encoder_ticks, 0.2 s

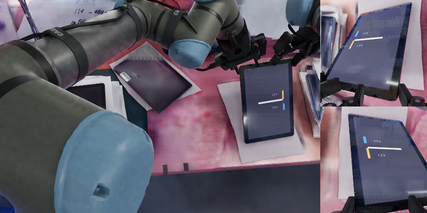R joints -90 -101 -103 -74 107 -194, 499 -358 168, -17 30 -94, -19 92 33, 74. L joints -119 -116 -91 -48 64 141, 485 -248 173, -4 -48 -87, -12 87 -48, 52. Camera 19 11 826, 46 -1 -89, -2 -100 0
1026,895,872,1209,3266,-155,74,699,724,1014,1498,2773,3657,52

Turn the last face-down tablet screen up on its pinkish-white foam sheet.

1029,880,864,1246,3272,-154,73,703,707,1013,1522,2772,3666,51
